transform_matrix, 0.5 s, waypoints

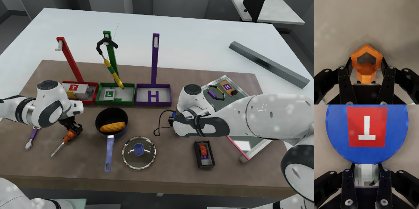R 428 -152 18, 0 0 -100, -17 -99 0, 39. L 376 419 20, -9 4 -100, -41 -91 0, 58. Camera 5 0 851, 57 -2 -82, 4 -100 5
right matrix: 0.985 -0.170 -0.001 0.428 -0.170 -0.985 0.001 -0.152 -0.001 -0.001 -1.000 0.018; gripper: 0.039
left matrix: 0.910 -0.405 -0.091 0.376 -0.403 -0.914 0.040 0.419 -0.099 0.000 -0.995 0.020; gripper: 0.058

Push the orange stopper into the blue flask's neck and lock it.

right matrix: 0.985 -0.170 0.000 0.428 -0.170 -0.985 0.002 -0.152 -0.001 -0.002 -1.000 0.018; gripper: 0.000
left matrix: 0.910 -0.405 -0.091 0.376 -0.403 -0.914 0.039 0.419 -0.099 0.002 -0.995 0.020; gripper: 0.082
